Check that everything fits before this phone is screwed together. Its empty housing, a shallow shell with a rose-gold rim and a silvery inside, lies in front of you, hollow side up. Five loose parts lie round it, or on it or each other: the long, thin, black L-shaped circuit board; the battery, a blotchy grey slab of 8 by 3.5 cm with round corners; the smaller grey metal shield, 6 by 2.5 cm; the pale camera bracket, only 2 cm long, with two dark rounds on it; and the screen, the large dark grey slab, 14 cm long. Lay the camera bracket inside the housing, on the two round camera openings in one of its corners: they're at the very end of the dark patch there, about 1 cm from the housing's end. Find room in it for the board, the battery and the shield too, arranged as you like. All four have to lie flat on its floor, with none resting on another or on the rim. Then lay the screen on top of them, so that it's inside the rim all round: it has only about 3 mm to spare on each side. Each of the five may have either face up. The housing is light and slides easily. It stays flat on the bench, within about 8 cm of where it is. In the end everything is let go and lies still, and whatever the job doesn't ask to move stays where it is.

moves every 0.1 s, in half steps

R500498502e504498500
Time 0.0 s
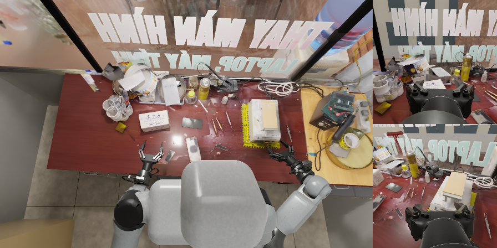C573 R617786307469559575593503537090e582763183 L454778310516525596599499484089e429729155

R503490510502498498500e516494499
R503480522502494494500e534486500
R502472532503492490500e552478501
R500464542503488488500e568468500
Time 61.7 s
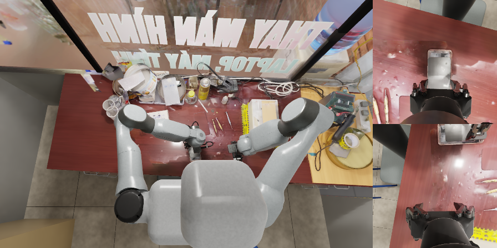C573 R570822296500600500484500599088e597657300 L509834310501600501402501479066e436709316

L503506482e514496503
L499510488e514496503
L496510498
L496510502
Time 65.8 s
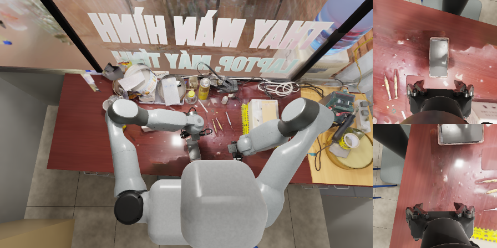C573 R570822296500600500484500599088e597657300 L506817323500600500402500479087e431695317

hold
hold
hold
hold
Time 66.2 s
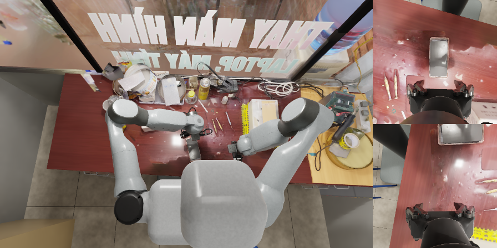C573 R570822296500600500484500599088e597657300 L506817323500600500402500479087e431695317

hold
hold
hold
hold
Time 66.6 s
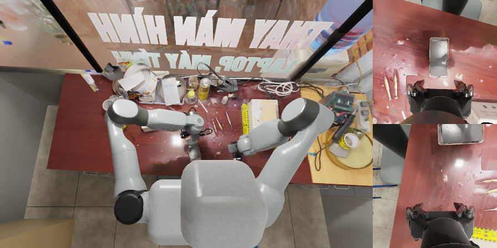C573 R570822296500600500484500599088e597657300 L506817323500600500402500479087e431695317

done
